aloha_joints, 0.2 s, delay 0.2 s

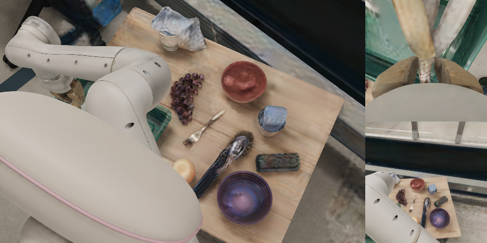R joints 52 52 43 65 -34 89 -100, 456 417 113, 3 -20 -98, -24 95 -20, 26. Camera 39 -147 1310, 38 19 -91, 45 -89 0
[0.904, 0.906, 0.753, 1.127, -0.595, 1.549, -1.746, 0.20]

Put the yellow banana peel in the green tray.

[0.925, 0.923, 0.710, 1.158, -0.592, 1.492, -1.737, 0.00]
